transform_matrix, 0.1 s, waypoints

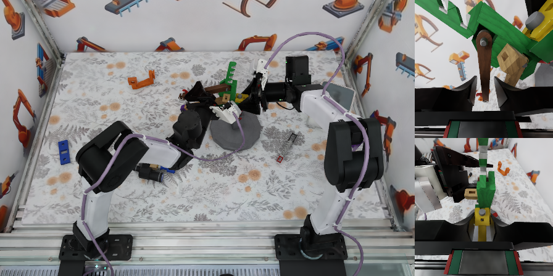R 405 -110 164, 18 94 -29, 98 -19 -1, 34. L 438 1 178, 94 -33 8, -11 -51 -85, 43. Camera -177 -3 948, 50 -1 -87, 0 -100 1
right matrix: 0.062 0.981 0.183 0.405 0.288 -0.193 0.938 -0.110 0.956 -0.005 -0.294 0.164; gripper: 0.034
left matrix: -0.325 -0.105 0.940 0.438 -0.794 -0.509 -0.332 0.001 0.513 -0.854 0.081 0.178; gripper: 0.043

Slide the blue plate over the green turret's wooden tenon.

right matrix: 0.055 0.983 0.174 0.405 0.291 -0.182 0.939 -0.110 0.955 -0.001 -0.296 0.164; gripper: 0.000
left matrix: -0.323 -0.100 0.941 0.425 -0.793 -0.514 -0.327 0.007 0.516 -0.852 0.087 0.178
